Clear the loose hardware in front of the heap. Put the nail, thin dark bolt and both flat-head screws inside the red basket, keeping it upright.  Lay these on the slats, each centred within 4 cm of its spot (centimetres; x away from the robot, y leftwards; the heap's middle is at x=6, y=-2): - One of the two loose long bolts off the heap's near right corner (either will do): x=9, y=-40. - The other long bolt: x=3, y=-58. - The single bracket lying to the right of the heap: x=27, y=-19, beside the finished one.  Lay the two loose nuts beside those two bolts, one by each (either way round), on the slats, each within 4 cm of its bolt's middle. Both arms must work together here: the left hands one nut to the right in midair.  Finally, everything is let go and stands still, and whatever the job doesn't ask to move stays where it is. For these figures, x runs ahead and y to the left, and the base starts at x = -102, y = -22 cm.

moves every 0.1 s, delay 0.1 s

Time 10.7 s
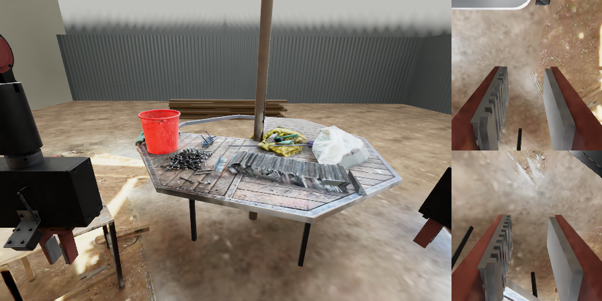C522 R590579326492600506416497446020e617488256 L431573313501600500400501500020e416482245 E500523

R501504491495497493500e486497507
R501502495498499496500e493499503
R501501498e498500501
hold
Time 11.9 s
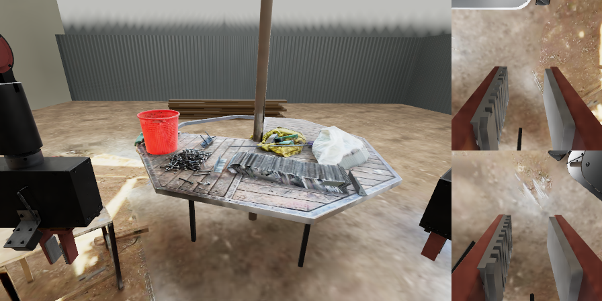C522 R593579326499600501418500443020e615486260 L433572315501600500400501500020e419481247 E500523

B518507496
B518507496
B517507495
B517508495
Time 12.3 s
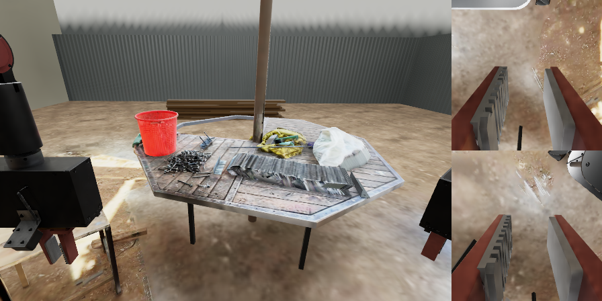C522 R594579324499600501419500442020e616486259 L434571311501600500400501499020e420480243 E500523

B517508496
B517508496
B518507496
B518507496
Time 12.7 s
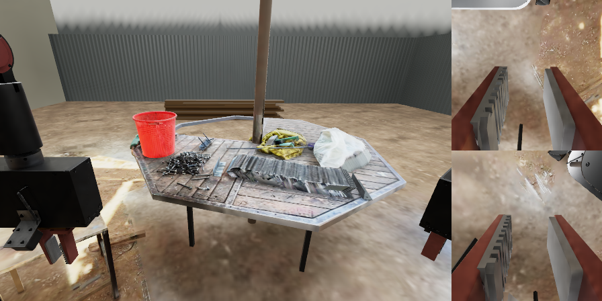C522 R593583326499600501417500444020e614490260 L433575316501600500400501501020e418484249 E500523

B518507495
B518507495
B517507495
B517507496
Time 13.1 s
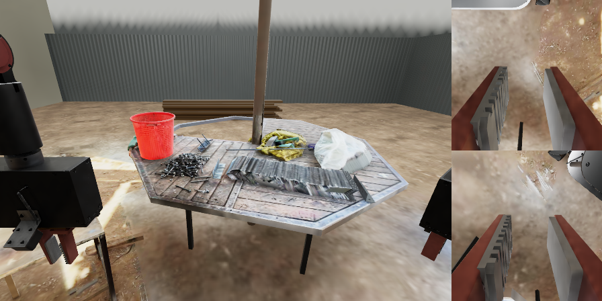C523 R595584320499600501417500444020e616491254 L435577310501600500400501501020e420486243 E500523

B517507496
B517507496
B518507496
B518508495
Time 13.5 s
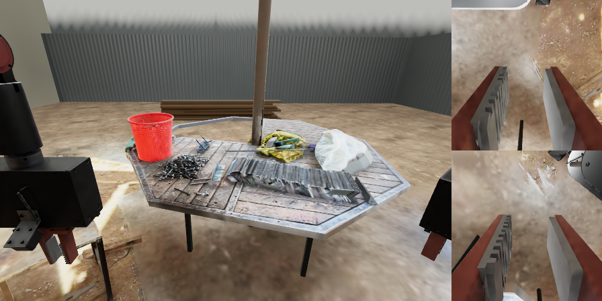C523 R596582325499600501418500443020e617489259 L436574315501600500400501500020e421483247 E500523

B518508495
B518508495
B517507495
B517507496
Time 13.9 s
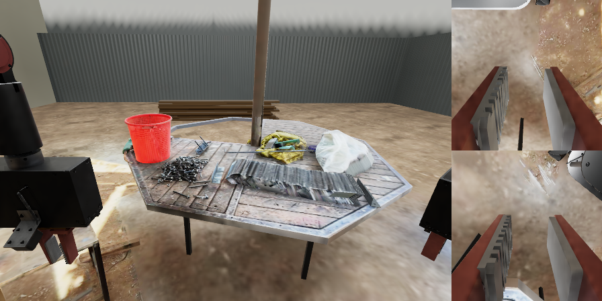C522 R595582325499600501418500443020e617489260 L436574314501600500400501500020e421483246 E500523

B517507496
B517507496
B518507496
B518507496
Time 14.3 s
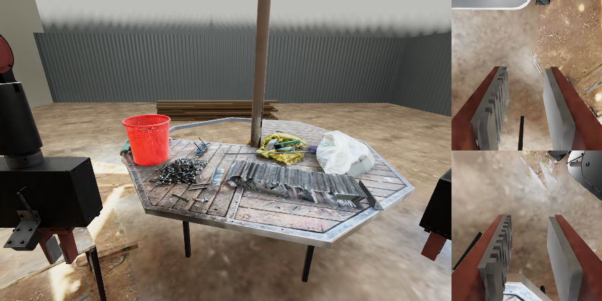C521 R598582327499600501417500444020e619489261 L438575317501600500400501501020e423484250 E500523

B518507495
B517508495
B517508495
B517508496
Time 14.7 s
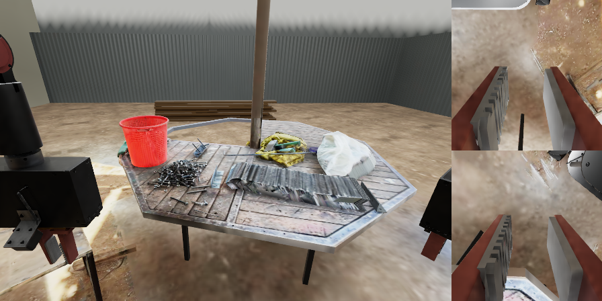C522 R594581325499600501417500444020e615488259 L434573316501600500400501501020e419482248 E500523

B517507496
B518507496
B518507495
B518507495
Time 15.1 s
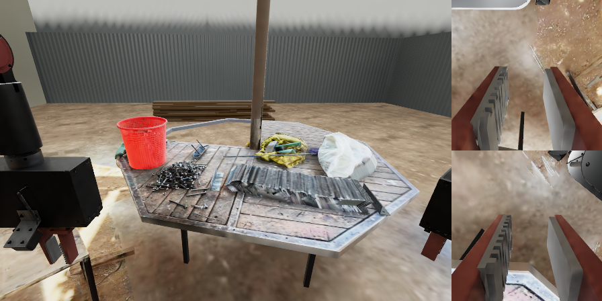C522 R596581327499600501418500443020e618488262 L436573315501600500400501500020e422483248 E500523

B517507495
B517507496
B517507496
B517508496
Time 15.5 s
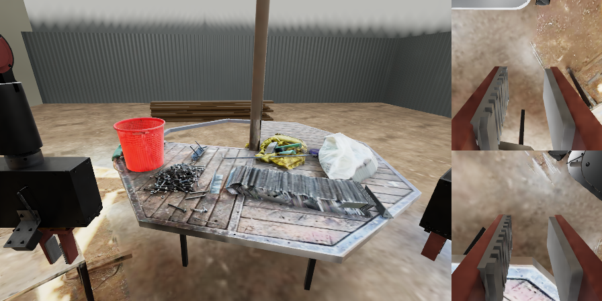C522 R595581325499600501417500444020e616488259 L435573315501600500400501501020e420482248 E500523

B518508496
B518508495
B518507495
B517507495
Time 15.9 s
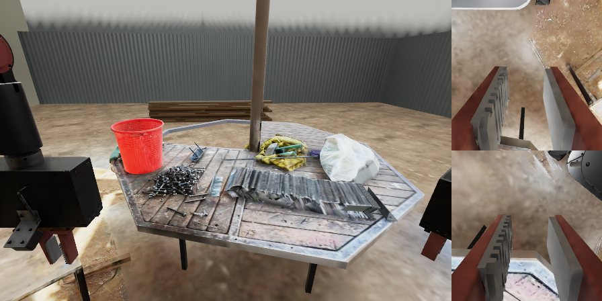C522 R595582327499600501418500443020e617489261 L435575316501600500400501500020e420484249 E500523

B517507496
B517507496
B517507496
B517507495
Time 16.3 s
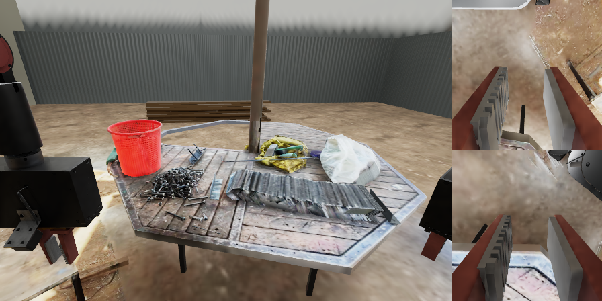C522 R596581327499600501418500443020e618488261 L436574315501600500400501500020e422483248 E500523

B517507495
B517508495
B518508495
B518508496
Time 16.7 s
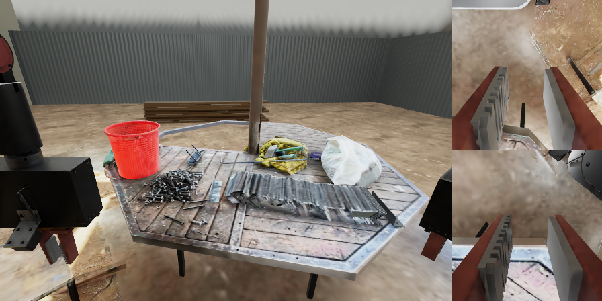C522 R596583324499600501418500443020e618490259 L437575314501600500400501500020e422485247 E500523

B518507496
B518507496
B517507496
B517507495
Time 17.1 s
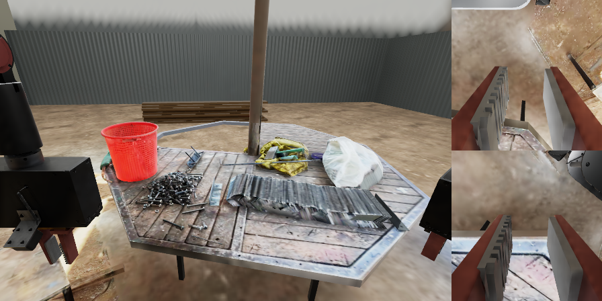C522 R595581327499600501417500444020e617488261 L435573318501600500400501501020e420482250 E500523

B517507495
B517507495
B517507495
B517508496
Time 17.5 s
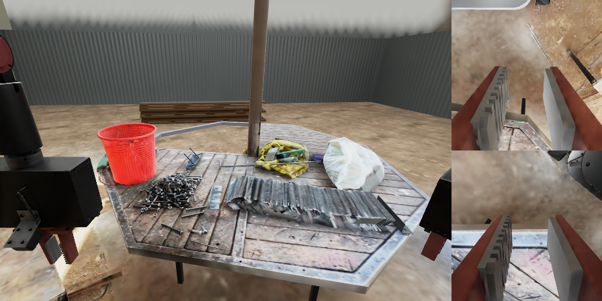C522 R594581325499600501418500443020e616488260 L434573314501600500400501500020e420483246 E500523

B517508496
B518508496
B518507496
B518507495
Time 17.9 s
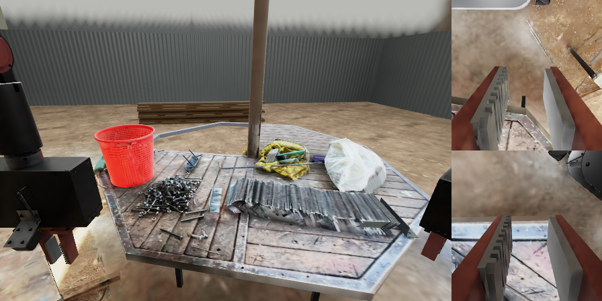C522 R595585324499600501418500443020e616492259 L435578314501600500400501500020e420487246 E500523

B517507495
B517507496
B517507496
B517507496
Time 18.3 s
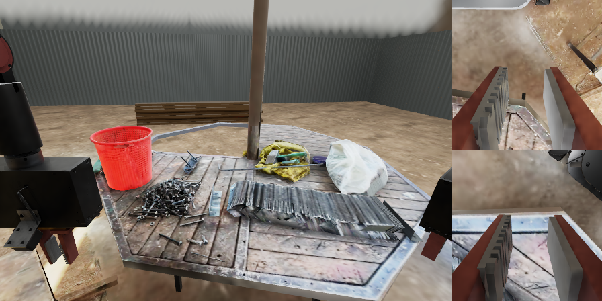C522 R593580325499600501418500443020e614487260 L433572315501600500400501501020e418481248 E500523

B517508495
B517508495
B517508495
B518507495
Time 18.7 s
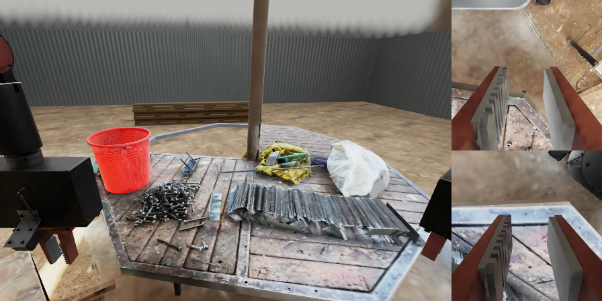C521 R596577322499600501418500443020e617484257 L436570312501600500400501500020e421479244 E500523

B518507496
B518507496
B517507496
B517507496
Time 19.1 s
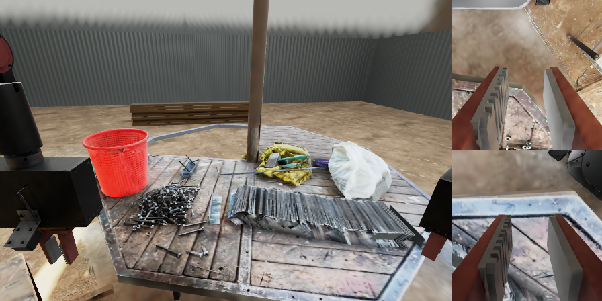C522 R594579327499600501418500443020e616486261 L434572316501600500400501500020e420481248 E500523

B517507495
B517507495
B517508496
B517508496
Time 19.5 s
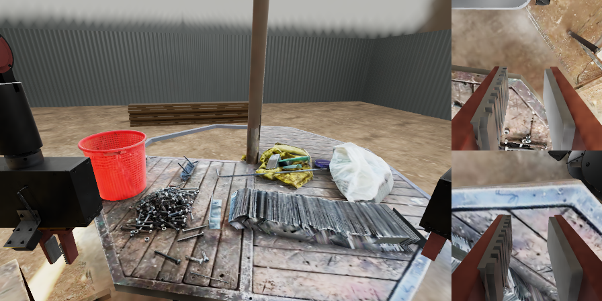C522 R596581326499600501418500443020e617488260 L436573316501600500400501501020e421482248 E500523

B517508496
B518507495
B518507495
B518507496
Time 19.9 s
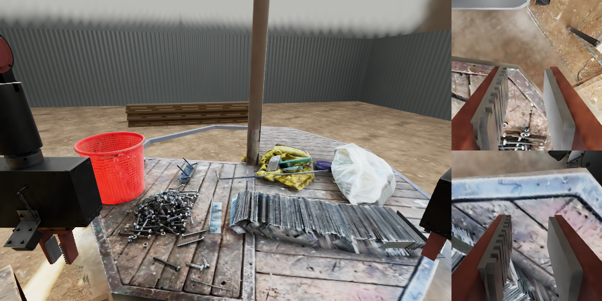C522 R596581327499600501417500444020e617488261 L436573318501600500400501501020e421483250 E500523

B517507496
B517508496
B517508495
B517508495
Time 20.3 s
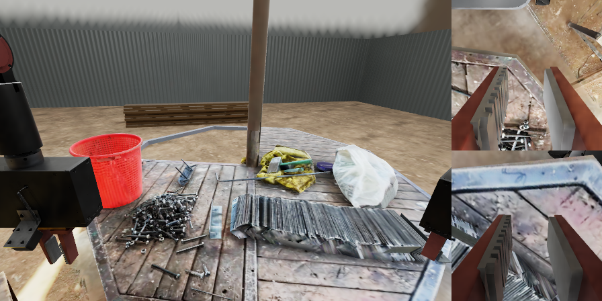C521 R596580326499600501418500443020e618487260 L437573315501600500400501500020e422482247 E500523

B517507495
B517507495
B517507496
B517507496
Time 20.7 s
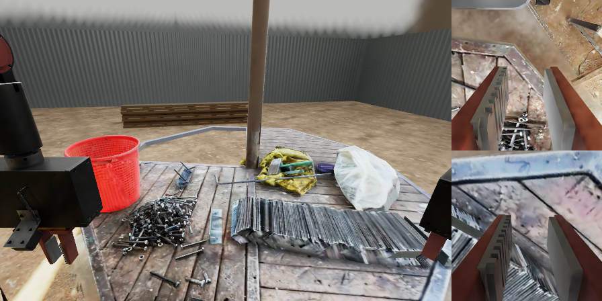C521 R594579325499600501417500444020e615486259 L434572315501600500400501501020e419481247 E500523

B518507496
B518507496
B518507495
B517508495
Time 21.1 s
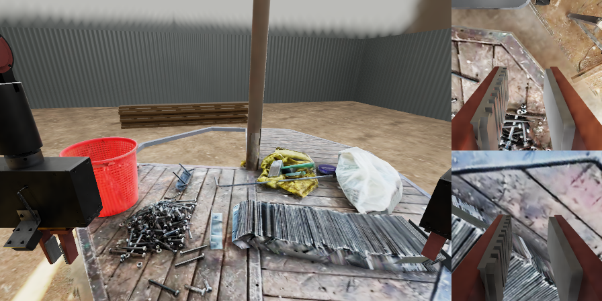C522 R597582323499600501418500443020e619489257 L437575312501600500400501500020e422484245 E500523

B517508495
B517508496
B517507496
B513505497
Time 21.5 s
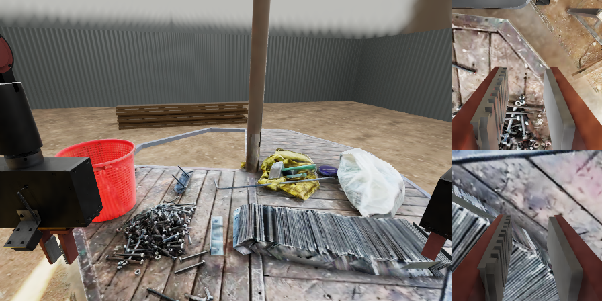C521 R596581329499600501418500443020e618488263 L436573318501600500400501500020e422482249 E500523

B508504498
hold
hold
hold
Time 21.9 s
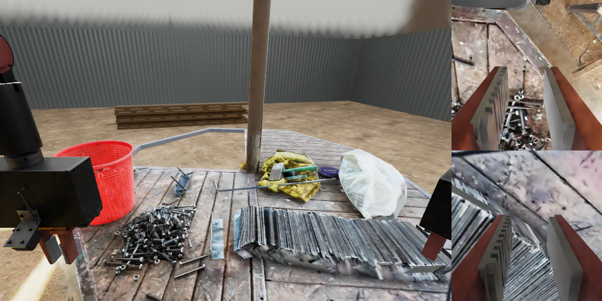C522 R595581326499600501419500441020e618488261 L436573312501600500400501498020e422483244 E500528

hold
E500673
E500673
E500628
E500557
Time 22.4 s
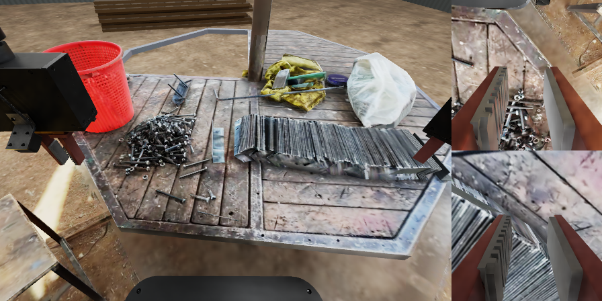C545 R596576323499600501418500443020e618483257 L436568312501600500400501500020e421477244 E500549

E500513
hold
hold
B505503499
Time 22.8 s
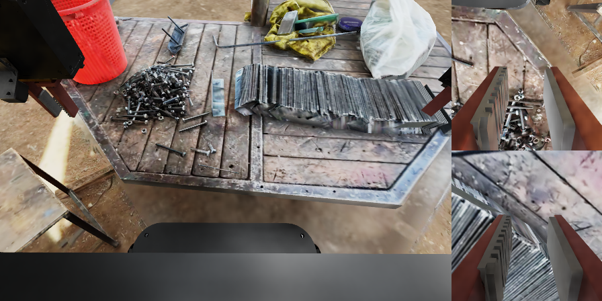C557 R595572320499600501418500443020e616479255 L435564310501600500400501500020e420473242 E500557

B510504498
B514505497
B517506497
B517506497
B517506497
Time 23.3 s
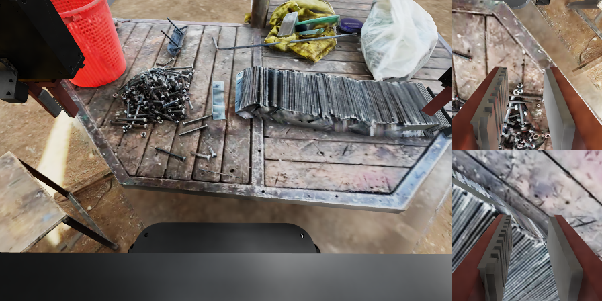C557 R594572326499600501417500444020e615479261 L434564317501600500400501501020e419473249 E500557

B517506497
B517506497
B517507497
B517507497
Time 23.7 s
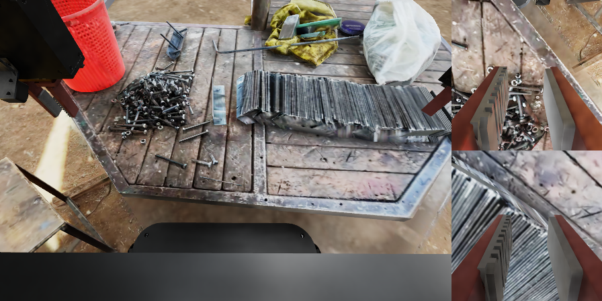C557 R593573324499600501417500444020e614480258 L433566314501600500400501501020e418475247 E500557

B517507497
B517506497
B518506497
B518506497
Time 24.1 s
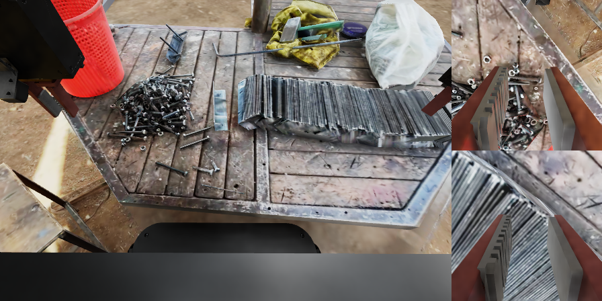C556 R596573324499600501418500443020e618480258 L436565313501600500400501500020e422474245 E500557

B518506497
B517507497
B517506497
B517506497
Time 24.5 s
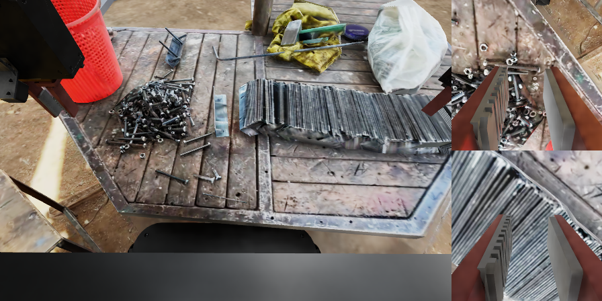C557 R594573318499600501417500444020e616480253 L435565309501600500400501501020e419475241 E500557

B517506497
B517506496
B517507497
B517507497
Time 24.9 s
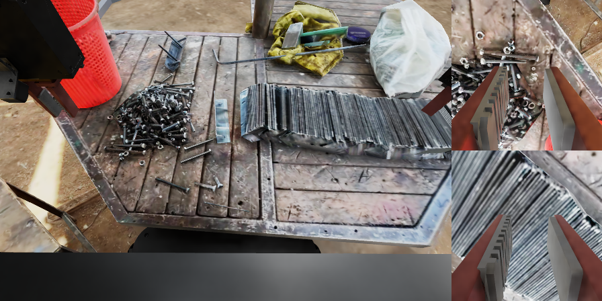C557 R596572321499600501417500444020e617479255 L436564311501600500400501501020e421474244 E500557

B517507497
B513505498
B508503498
hold
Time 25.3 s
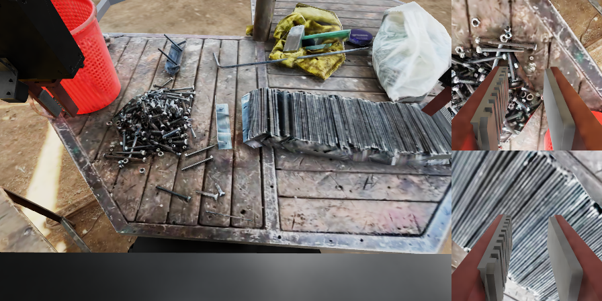C557 R594572320499600501417500444020e616479254 L434564311501600500400501501020e419474243 E500557

hold
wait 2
L500501502501499501500e503501500
L500504505502498504500e505501503
L501507510503498507500e506502507
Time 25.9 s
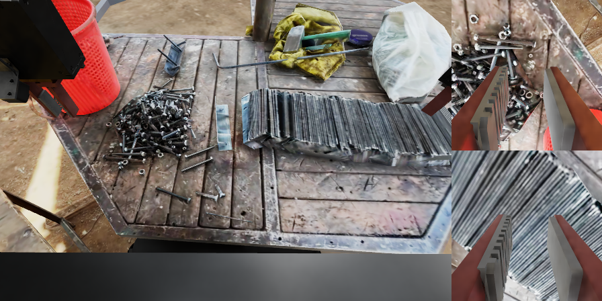C556 R596571320499600501418500443020e617478254 L436564310499600502400499499020e422473243 E500557

L502509515504498509500e509504510
L504512519506497511500e512505513
L509514522508497511500e514506514
L515515525510498510500e515508515
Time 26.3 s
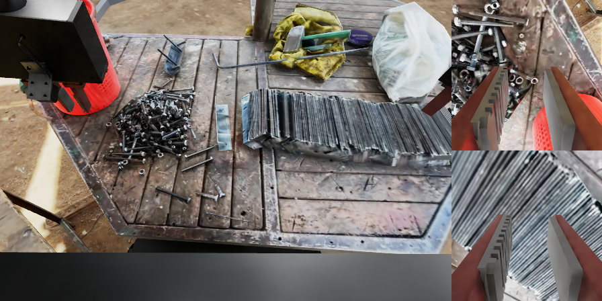C556 R596571320499600501418500443020e617478254 L438569319483598510402484493020e427475247 E500557

L522516526512498509500e516509516
L531518525513500506500e516510517
L539519524513502503500e516511517
L546520520512503500500e516512517
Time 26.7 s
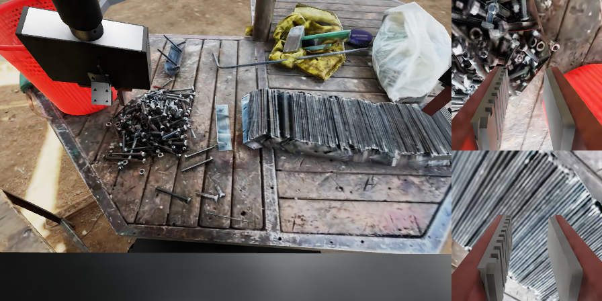C556 R596571320499600501418500443020e617478254 L451576330474592529404477487020e434479254 E500557

L553520515512503497500e516513517
L556520509510503495500e515513515
L557520502508504493500e514512514
L554519497506504491500e511511511
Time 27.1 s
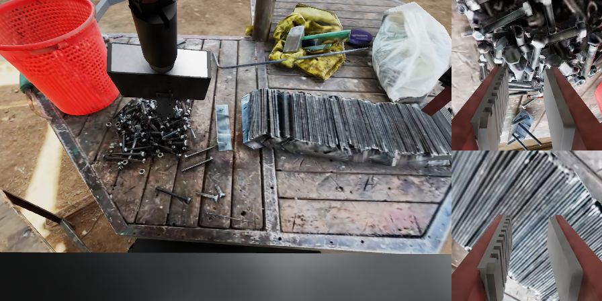C556 R596571320499600501418500443020e617478254 L475584334483588544402487488020e440484261 E500557

L549516493504504491500e509510509
L541513492503503492500e508508508
L530509493502502494500e506506506
L517505495501501497500e503504503
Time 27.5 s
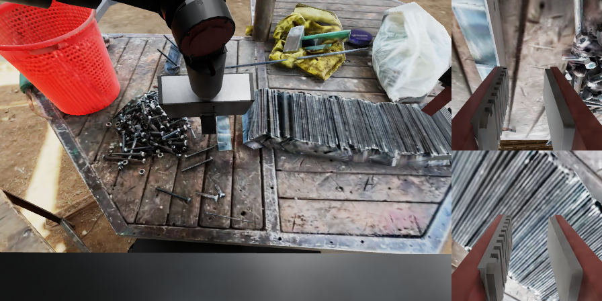C556 R596571320499600501418500443020e617478254 L493590331495587549400499492020e443488264 E500557

L506502498e501501501
hold
hold
hold
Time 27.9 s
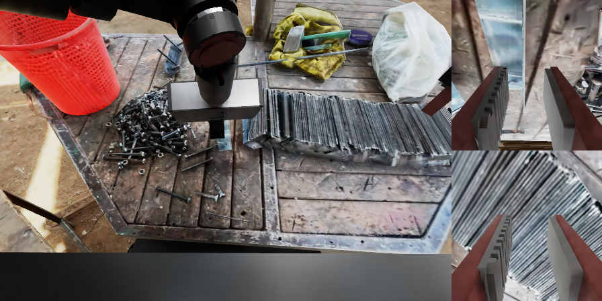C556 R596571320499600501418500443020e617478254 L495590331496587550400500492020e444489265 E500557

hold
L501503501
L502507501
L501509501
L500510500
L500508500
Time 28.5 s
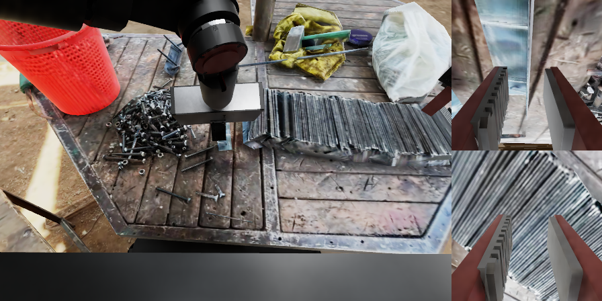C556 R596571320499600501418500443020e617478254 L496594331497587550400501492020e446490265 E500557

L500507500
L500507500
L500507500
L500504500
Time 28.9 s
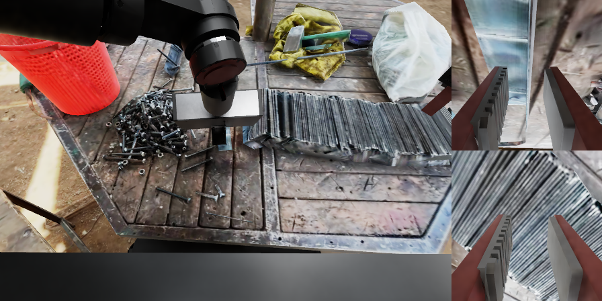C556 R596571320499600501418500443020e617478254 L496597331497587550400500492020e447491266 E500557

L500504500
L500505500e498502505
L499503500e497501506
L499502499499501500480
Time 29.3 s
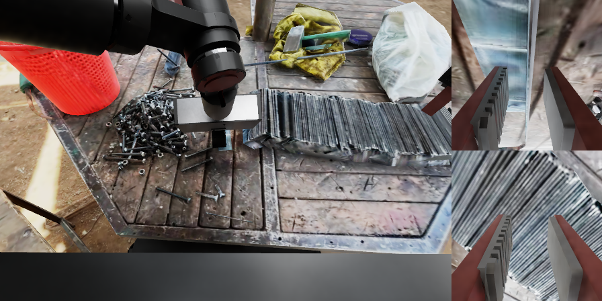C556 R596571320499600501418500443020e617478254 L496598331496587550400500492020e447492267 E500557

L500500500500501500480
L500500500500500500490
hold
hold
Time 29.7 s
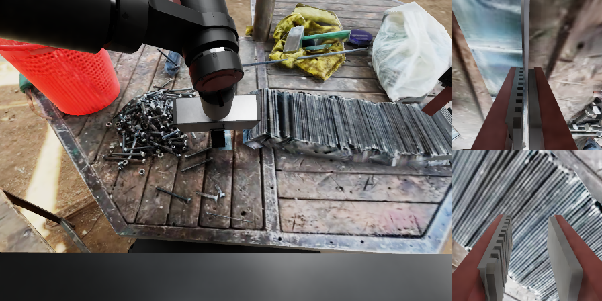C556 R596571320499600501418500443020e617478254 L495598331497587550400500493003e446492268 E500557

hold
L500497500
L500494500
L500490500
L500487500
L500490500
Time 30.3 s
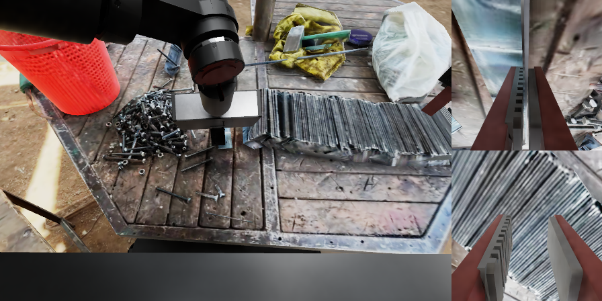C556 R596571320499600501418500443020e617478254 L495595331497587549400500493003e445491267 E500557

L500496500
hold
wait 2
L501499503e499500501
L504496510500502499498e497501505
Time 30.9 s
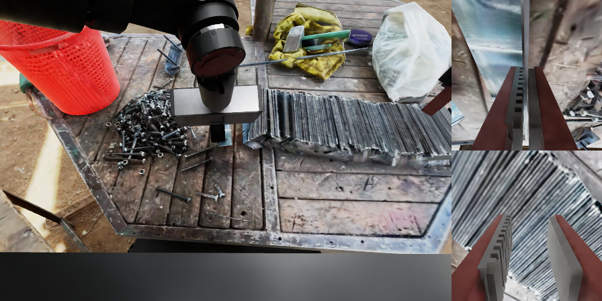C556 R596571320499600501418500443020e617478254 L496593331497587549400500493003e444490268 E500557

L506491520499503498498e494502511
L506487529499503497498e492504516
L504484537499504497498e490506520
L500483545500504497498e488509523
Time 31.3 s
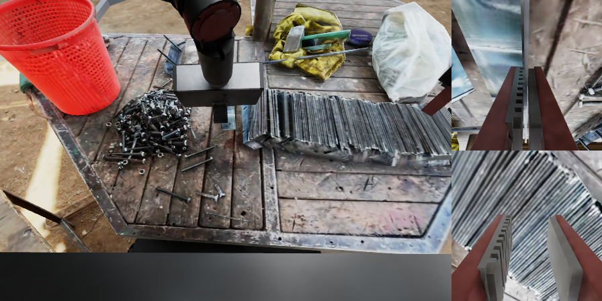C556 R596571320499600501418500443020e617478254 L498588341502587549400503498003e442492273 E500557

L495483550500504497498e487511525
L489485554500505498498e486513526
L483485557501505499498e486515527
L476489556502505500498e485516526
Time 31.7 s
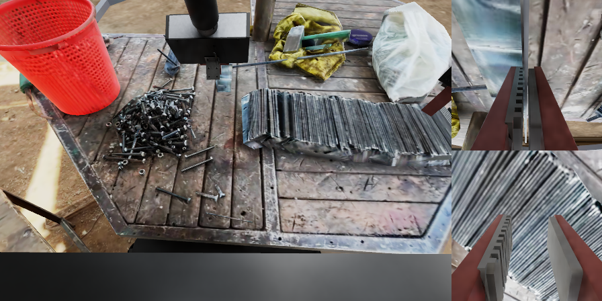C556 R596571320499600501418500443020e617478254 L494580367509586550400506508003e435497284 E500557

L472494553502504500498e485517524
L470496548502504501498e487517522
L470497541502504502498e488515518
L474500532502503502498e490514515
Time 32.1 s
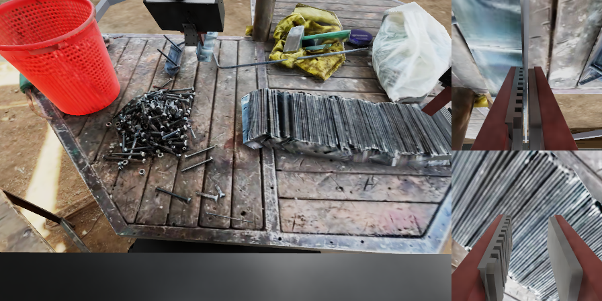C556 R596571320499600501418500443020e617478254 L481576389511584552401503515003e430504293 E500557

L480501523501502502498e493511511
L487501513e497507506
L496502504e498502502
hold
